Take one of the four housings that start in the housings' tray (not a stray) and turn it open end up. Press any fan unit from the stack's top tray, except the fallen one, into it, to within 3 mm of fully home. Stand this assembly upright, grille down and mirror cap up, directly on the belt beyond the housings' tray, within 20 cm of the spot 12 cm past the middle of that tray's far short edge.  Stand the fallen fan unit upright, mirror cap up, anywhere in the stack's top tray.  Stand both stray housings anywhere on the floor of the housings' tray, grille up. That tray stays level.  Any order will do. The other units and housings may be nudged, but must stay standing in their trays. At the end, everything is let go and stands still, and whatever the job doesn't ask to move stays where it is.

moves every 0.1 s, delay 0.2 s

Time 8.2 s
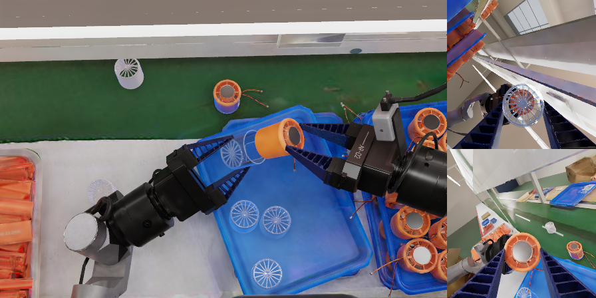C574 R525700309410516541544546577054e605705222 L509719310582478553445446563054e444721211

R496502499
R496504500
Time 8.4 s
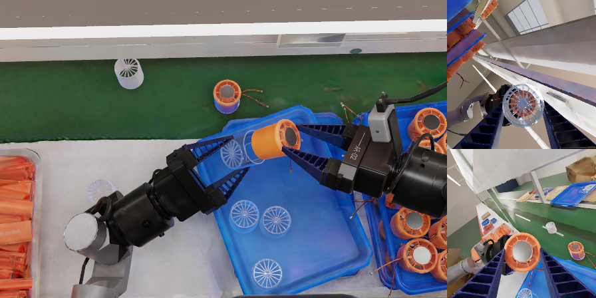C574 R524700309410516541544546577054e604706222 L509719310582478553445446563054e444721211

R495506499
R497504500
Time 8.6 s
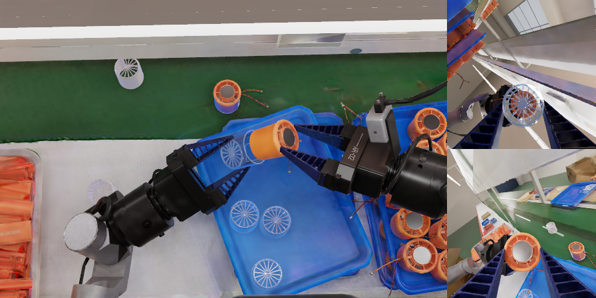C574 R523701309410516541544546577054e604706222 L509719310582478553445446563054e444721211

R498504500
R497505500
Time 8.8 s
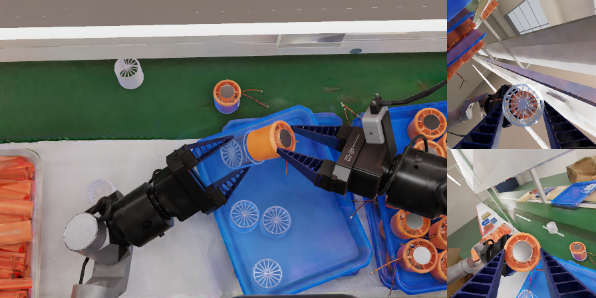C574 R522701309410516541544546578054e603706222 L509719310582478553445446563054e444721211

R495506500
R497504500
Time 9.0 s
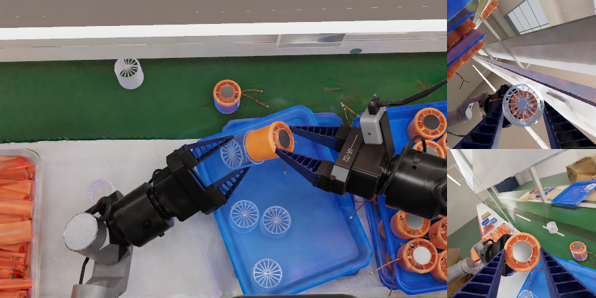C574 R521702309410516541544546578054e603707222 L509719310582478553445446563054e444721211

R498504500
R497505500
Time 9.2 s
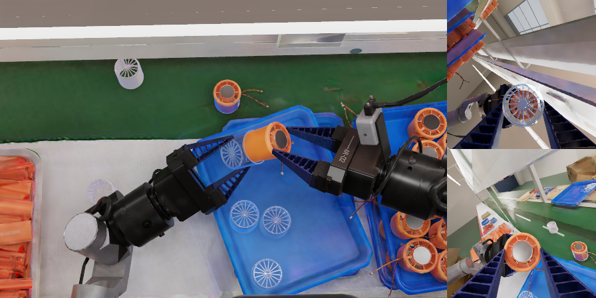C574 R520703309410516541544546577054e602707222 L509719310582478553445446563054e444721211

R495506500
R497504500
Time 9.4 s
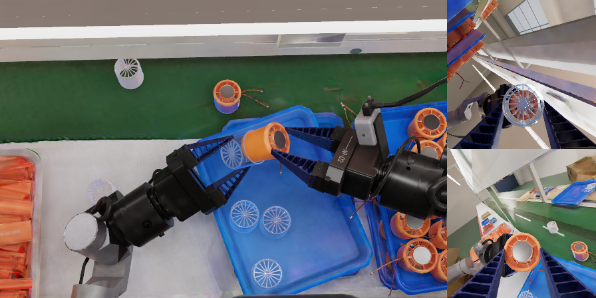C574 R520703309410516541544546578054e602707222 L509719310582478553445446563054e444721211

R498504500
R497505500
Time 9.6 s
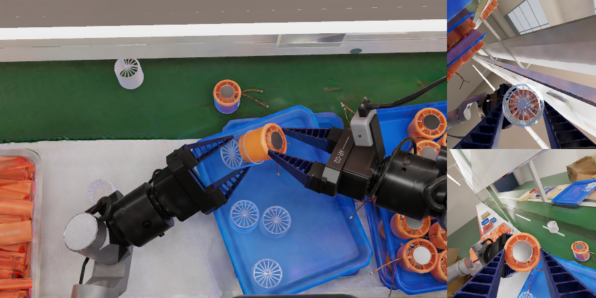C574 R519704309410516541544546577054e601708221 L509719310582478553445446563054e444721211

R495506499
R497504499
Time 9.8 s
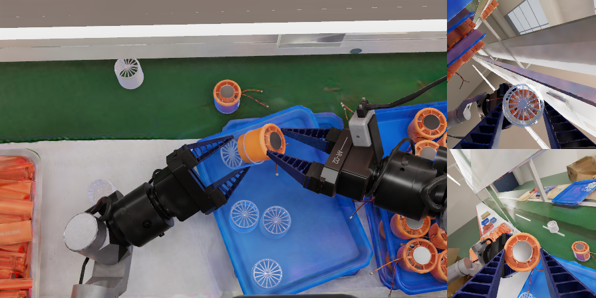C574 R518705309410516541544546578054e601708221 L509719310582478553445446563054e444721211

R498504500
R497505500
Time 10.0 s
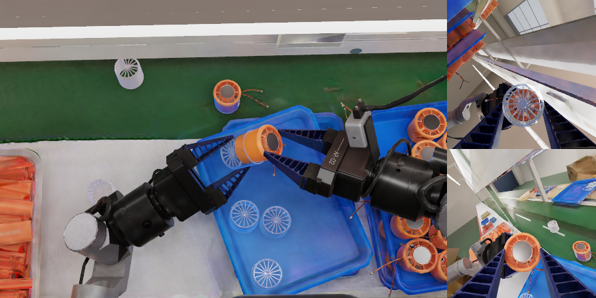C574 R517706308410516541544546577054e600709221 L509719310582478553445446563054e444721211

R495506500
R497504500
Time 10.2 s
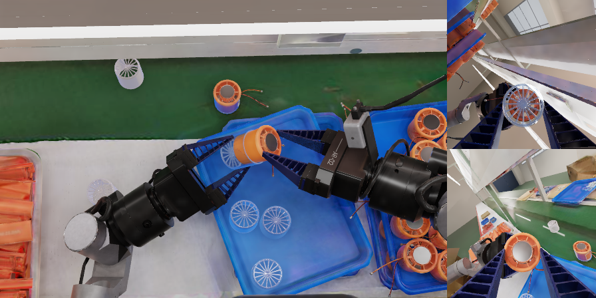C574 R517706309410516541544546578054e600709221 L509719310582478553445446563054e444721211

R497504500
R497505500
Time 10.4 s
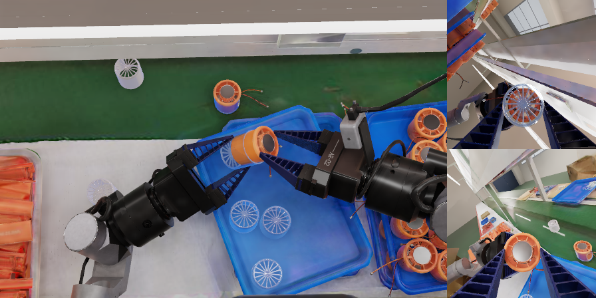C574 R516707309410516541544546577054e599709221 L509719310582478553445446563054e444721211

R496506500
R497504500
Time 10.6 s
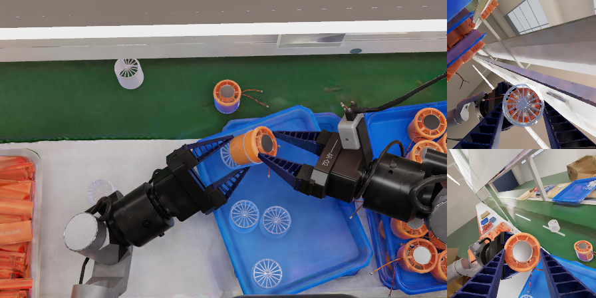C574 R515708309410516541544546577054e599709221 L509719310582478553445446563054e444721211

R497504499
R496505500
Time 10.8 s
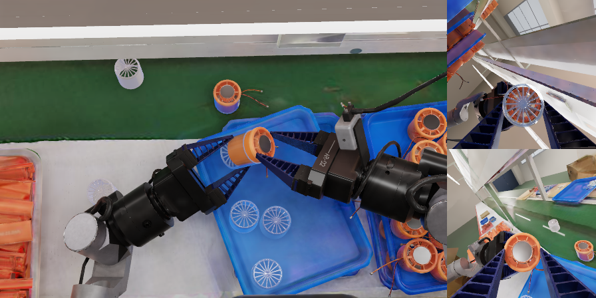C574 R515709309410516541544546577054e598710221 L508719310582478553444446563054e444721211

R495506500
R497504500
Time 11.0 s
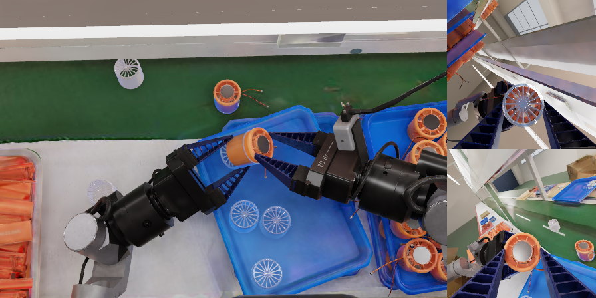C574 R514710309410516541544546577054e598710221 L508719310582478553444446563054e444721211

R497504500
R496504500
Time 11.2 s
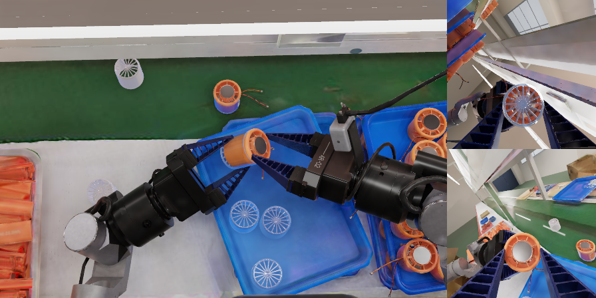C574 R513711308410516541544546577054e597710221 L509719310582478553445446563054e444721211

R495505500
R497504499
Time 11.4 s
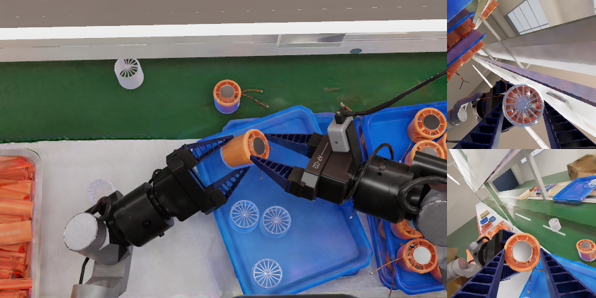C574 R512711309410516541544546577054e597711221 L508719310582478553444446563054e444721211

R500500500 L503498499
L503498498
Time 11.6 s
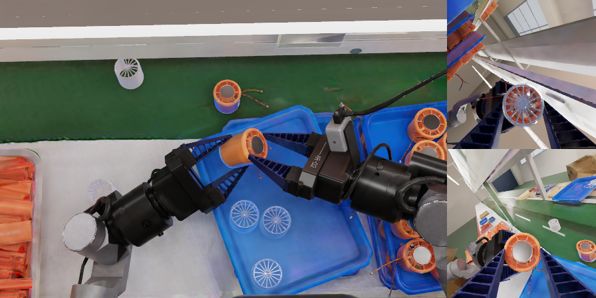C574 R512712309411516542544546577054e596711221 L508719310582478554444446563054e444720211

L503498498
L503498498
